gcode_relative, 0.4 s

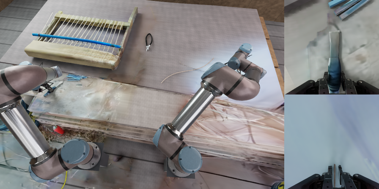R 712 -707 64, -1 -4 -100, -98 22 0, 16. L 483 740 17, -1 -1 -100, -54 -84 1, 31. Camera -82 -45 1107, 47 2 -88, 7 -100 1

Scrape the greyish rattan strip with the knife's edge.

T1 G91 G1 X0.0 Y0.0 Z-0.6 A-0.1 B0.0 C0.0 S0.2
T2 G91 G1 X1.1 Y0.7 Z0.9 A0.1 B-0.1 C0.0 S0.0
